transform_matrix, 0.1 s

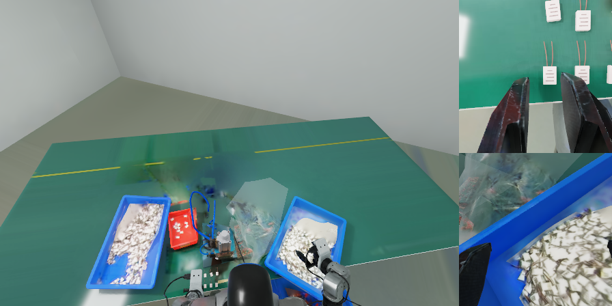R 229 -272 197, 72 37 -59, 40 -91 -9, 82. L 104 189 27, 43 5 -90, 7 -100 -2, 19. Camera -49 69 1094, 67 -1 -74, 1 -100 2
right matrix: 0.575 0.396 0.717 0.229 0.171 -0.914 0.368 -0.272 0.800 -0.089 -0.593 0.197; gripper: 0.082
left matrix: 0.900 0.066 0.432 0.104 0.051 -0.998 0.046 0.189 0.434 -0.019 -0.901 0.027; gripper: 0.019

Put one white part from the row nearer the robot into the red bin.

right matrix: 0.574 0.395 0.717 0.229 0.171 -0.914 0.367 -0.272 0.801 -0.088 -0.593 0.197
left matrix: 0.897 0.069 0.437 0.105 0.061 -0.998 0.033 0.182 0.439 -0.003 -0.899 0.024; gripper: 0.018
